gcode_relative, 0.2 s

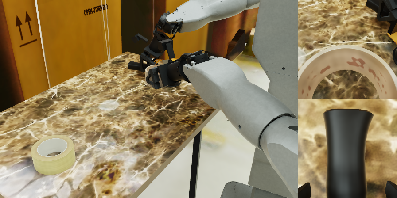R 579 -193 41, 44 5 -90, 8 -100 -1, 75. L 426 27 120, 77 -41 -49, -47 -88 0, 83. Camera 53 883 569, 37 -78 -50, -90 -43 -1

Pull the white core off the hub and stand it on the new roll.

T1 G91 G1 X-3.8 Y-0.4 Z10.0 A0.0 B0.0 C0.1 S76.1
T2 G91 G1 X-0.2 Y19.0 Z-0.9 A0.1 B0.0 C3.6 S42.0
